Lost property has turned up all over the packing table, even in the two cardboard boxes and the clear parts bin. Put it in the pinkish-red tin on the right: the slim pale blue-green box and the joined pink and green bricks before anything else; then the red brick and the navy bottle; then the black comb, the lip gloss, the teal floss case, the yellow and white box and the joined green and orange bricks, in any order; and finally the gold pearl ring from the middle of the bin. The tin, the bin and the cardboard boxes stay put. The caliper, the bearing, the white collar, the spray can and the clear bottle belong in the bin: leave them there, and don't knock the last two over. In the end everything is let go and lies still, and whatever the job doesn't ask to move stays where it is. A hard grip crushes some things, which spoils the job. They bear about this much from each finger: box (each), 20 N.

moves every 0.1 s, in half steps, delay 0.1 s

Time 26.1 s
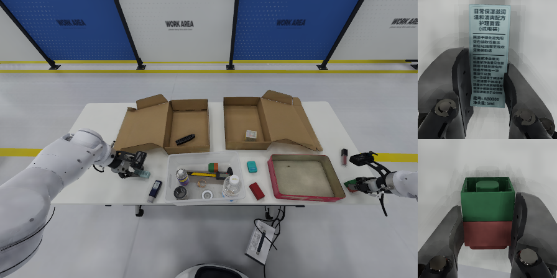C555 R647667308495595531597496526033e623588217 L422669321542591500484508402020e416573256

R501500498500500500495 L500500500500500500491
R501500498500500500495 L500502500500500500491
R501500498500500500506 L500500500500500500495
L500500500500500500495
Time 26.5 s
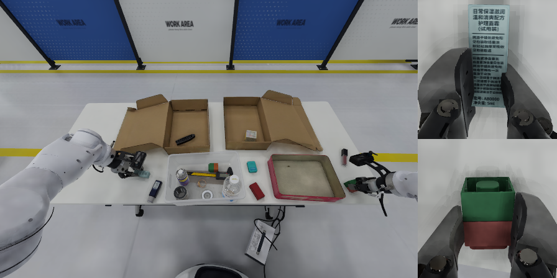C555 R647667308495595531597496526033e623588217 L422669321542591500484508402018e416573255

L500500500500500500495
L500500500500500500506
hold
R496480502 L509482501
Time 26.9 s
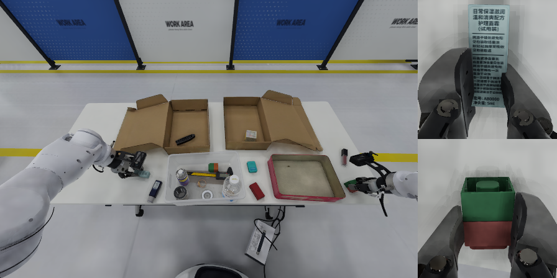C555 R647667308495595531597496526033e624587216 L422669321542591500484508402018e414571255

R491460506 L515462503
R476436517 L535436505
R461426521 L550424509
R438424529500504503500 L567414509
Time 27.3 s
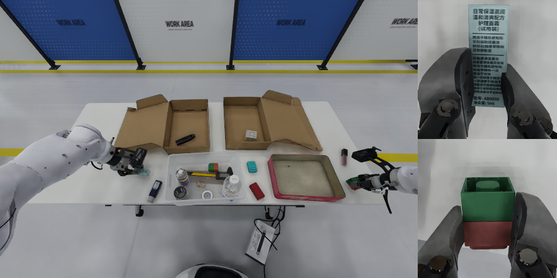C555 R643656310495595530597497525033e625586216 L426660322541591500485507401018e407562254

R425424533499508504500 L576410507
R425444533502506504500 L571424504
R438462529503506502500 L557442499
R446476521500506503500e502488514 L551452497
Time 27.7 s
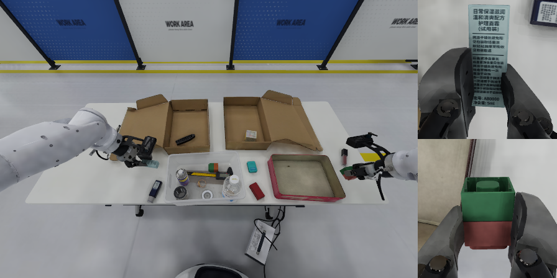C555 R630646314495595530598499519033e624586218 L440646323542591501485508401018e403550254

R442482523500506503500e503484517 L558454497
R444488519500504500500 L563456498498500499500
R448492517500502500500 L553466498
R444496519500504500500 L554470499495492494500
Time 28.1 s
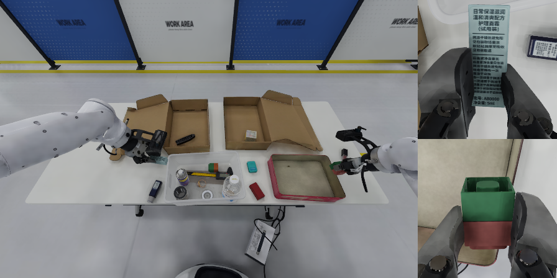C555 R620643318495595530599500515033e624585221 L451637323543590500485507401018e405543255

R436500521500508500500e489498522 L563470498491482489500e524466512
R448502515e498490516 L548476498494488491500e524466512
R452506515502502501500 L538482498492486494500
R444512519503506500500 L550484499488478489500
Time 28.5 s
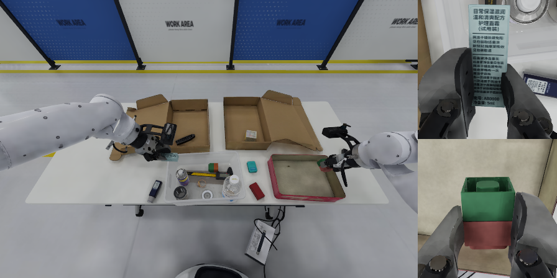C555 R610644321497595530600500510033e621586224 L461633322549587500498502400018e409538257

R447510516 L546484498491486491500
R448514515502504501500 L547488496491484491500
R447520519501508498500e484502523 L562486500488476486500
R451518514e489496522 L554488497491484489500
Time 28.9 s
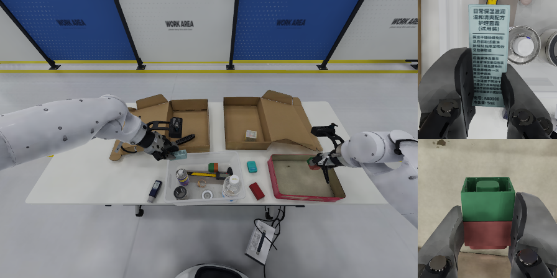C555 R599648324498595532600501505033e618588227 L473630322557582502513493401018e411537258

R455522515501504498500 L551490497491484491500
R447530519503508500500 L560490498488476489500
R453526511 L548494495491486491500
R460528511501504498500 L547496496491486491500
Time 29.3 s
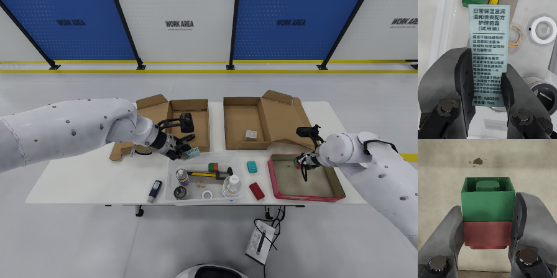C555 R590653327499595532600500502033e613590231 L483629322562579504524485404018e414537260

R458536517502508497500 L559496500488478489500
R459532510e480506518 L548496495491486491500
R471530509e485502514 L550498496490484490500
R476532513 L563498501486476488500
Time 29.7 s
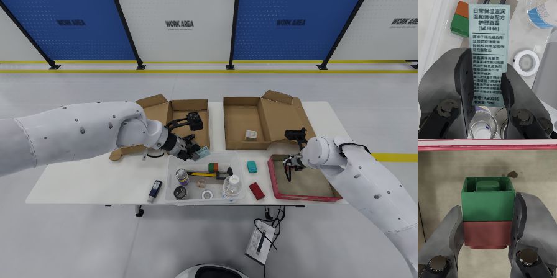C555 R584659329502594534600499499033e608593234 L492628323566575508537477410018e416538261

R475526507 L553500494490486490500e507520505
R488522504 L552500495491484491500e505524503
R494522505 L562502502486476488500
R493518503 L552498495490486490500
